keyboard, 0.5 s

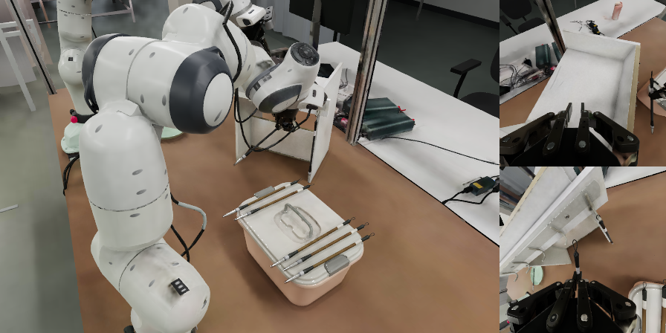R 92 585 955, -8 85 52, 59 46 -67, 6. L 73 496 1210, 48 88 -1, -9 5 -99, 23. Camera 878, 0 62 79, 100 1 0

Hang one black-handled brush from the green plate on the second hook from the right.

R> d9 f7 w4 i8 q12 l14 x6 L> d6 f31 w6 x1
